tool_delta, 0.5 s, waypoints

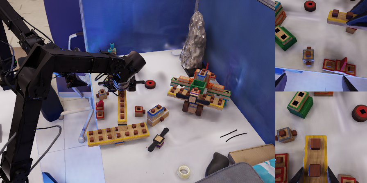R -60 626 801, -5 77 63, 100 1 6, 31. L -218 610 836, 75 63 20, 31 -7 -95, 76. Camera 740, 0 63 78, 100 0 0

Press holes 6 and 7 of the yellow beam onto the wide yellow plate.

R377483407511511486469 L500500500500500500501
